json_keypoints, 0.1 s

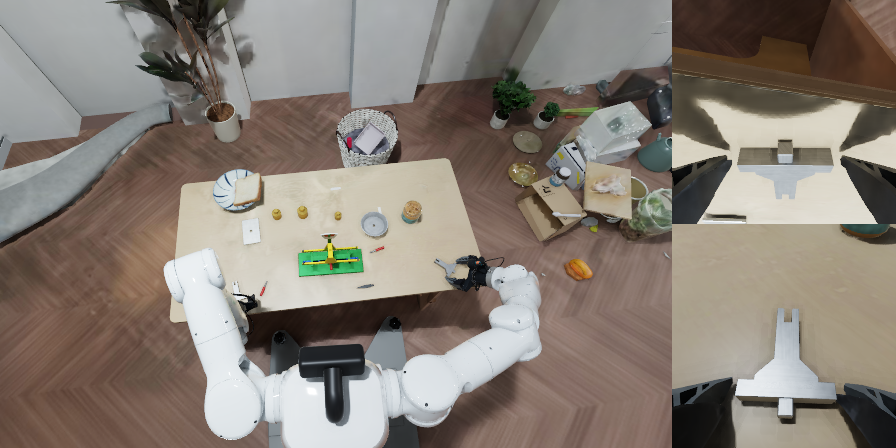R 406 -478 14, 44 55 -71, 78 -63 0, 78. L 330 338 18, 56 16 -81, -27 96 0, 78. Camera 1 -6 1289, 44 -2 -90, -5 -100 0
{"right": {"points": [353.0, -544.7, 98.9, 367.6, -447.8, 14.1, 444.0, -509.0, 13.8]}, "left": {"points": [263.4, 319.0, 115.3, 316.9, 385.3, 17.7, 343.6, 291.2, 17.4]}}

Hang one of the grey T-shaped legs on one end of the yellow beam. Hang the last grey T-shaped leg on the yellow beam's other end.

{"right": {"points": [354.8, -542.2, 94.8, 370.8, -446.4, 9.8, 444.7, -505.7, 9.8]}, "left": {"points": [266.0, 319.8, 110.4, 319.4, 384.6, 12.5, 345.5, 293.9, 12.3]}}
